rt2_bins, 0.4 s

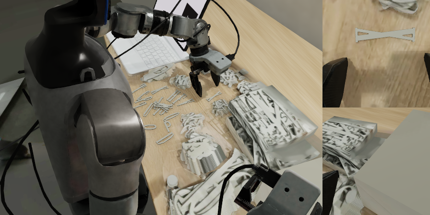R 231 -282 171, 88 37 -31, 37 -93 -6, 82. L 361 106 16, 8 -41 -91, -98 -18 0, 63. Camera -63 -392 622, 33 60 -73, 88 -48 0

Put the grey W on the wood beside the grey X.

0 128 128 128 128 128 128 0 107 129 150 130 127 85 59
